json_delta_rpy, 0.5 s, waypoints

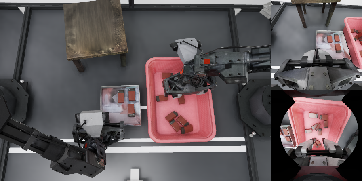R 36 -159 87, -3 0 -100, 15 -99 0, 35. L -31 110 54, 75 4 -66, 5 -100 0, 2. Camera -172 0 795, 29 -1 -96, 0 -100 1

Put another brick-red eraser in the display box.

{"right": {"position": {"x": -1.6, "y": -11.5, "z": -75.6}, "rotation": {"roll": -1.0, "pitch": -1.0, "yaw": 0.4}, "grip": 0.61}, "left": {"rotation": {"roll": 0.0, "pitch": 0.0, "yaw": -0.1}, "grip": 0.00}}
